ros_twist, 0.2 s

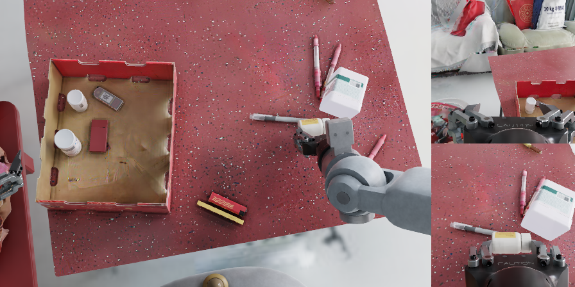R 412 -263 41, 57 -3 -82, -4 -100 1, 63. L 425 334 242, 80 -20 -56, -24 -97 0, 101. Camera 110 0 1279, 24 -4 -97, -18 -98 0

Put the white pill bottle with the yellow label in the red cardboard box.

right_twist: {linear: {x: -0.006, y: 0.168, z: 0.164}, angular: {x: 0.00, y: 0.02, z: 0.57}}
right_gripper: {position: 0.050}
left_twist: {linear: {x: 0.000, y: 0.000, z: 0.000}, angular: {x: 0.00, y: 0.00, z: 0.00}}
left_gripper: {position: 0.101}
